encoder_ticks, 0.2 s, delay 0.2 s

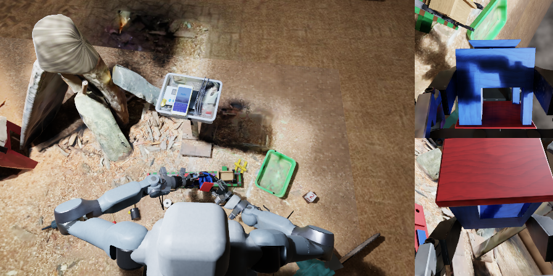R joints -56 37 -43 97 -30 15 40, 336 -24 276, 64 77 0, 44 -38 81, 64. L joints 32 -28 45 -113 -150 13 -10, 333 -6 286, 23 -84 -50, 45 -37 82, 64. Camera 25 -30 1568, 40 1 -92, 3 -100 0
1415,2469,1559,3149,1703,2220,2498,64,2417,1728,2557,764,340,2196,1935,64

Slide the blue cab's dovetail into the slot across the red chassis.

1416,2470,1559,3148,1704,2220,2497,23,2417,1728,2557,764,341,2196,1935,77
